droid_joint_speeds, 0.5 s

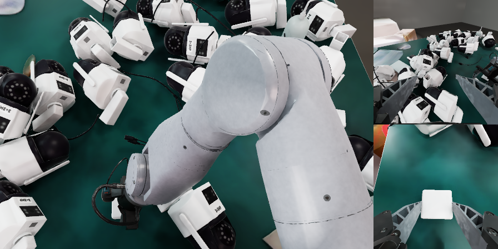R joints 18 -98 -58 -106 109 3 -4, 261 109 42, 1 41 -91, 100 -3 -1, 54. L joints -2 54 4 -127 -64 23 -44, 262 403 312, 77 -31 -55, -39 -92 -3, 83. Camera 95 -36 816, 44 -5 -90, -11 -99 0

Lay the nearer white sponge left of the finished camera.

[-0.05, -0.02, -0.02, 0.05, -0.01, -0.01, 0.00, 0.81, 0.00, 0.00, 0.00, 0.00, 0.00, 0.00, 0.00, 0.00]
